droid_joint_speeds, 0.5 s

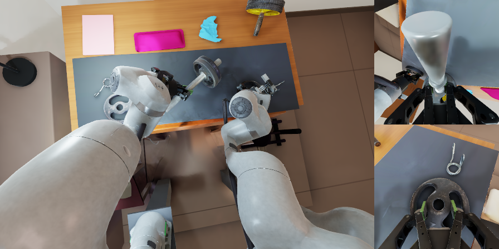R joints 76 54 -55 -131 15 164 81, 562 -266 13, 30 -55 -78, -87 -49 1, 63. L joints 5 32 -20 -114 -57 144 -93, 601 57 73, 7 -66 -75, 77 51 -37, 28. Camera 396 136 737, 7 -8 -99, -14 -99 7

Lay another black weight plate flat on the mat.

[0.17, -0.11, -0.09, -0.23, -0.01, 0.06, 0.00, 0.06, 0.00, 0.00, 0.00, 0.00, 0.00, 0.00, 0.00, 0.99]
